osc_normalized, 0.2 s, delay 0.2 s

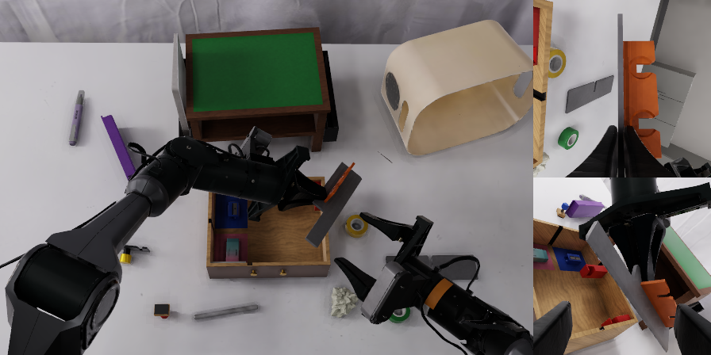R 292 -118 170, 66 71 -25, 68 -41 61, 71. L 375 -62 155, 3 -89 -46, 22 -44 87, 4. Camera -9 8 972, 45 1 -89, 2 -100 0

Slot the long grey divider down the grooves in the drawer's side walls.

[-0.003, 0.004, -0.004, -0.009, -0.009, 0.004, -0.60, -0.005, 0.041, 0.007, 0.048, -0.155, -0.148, 1.00]
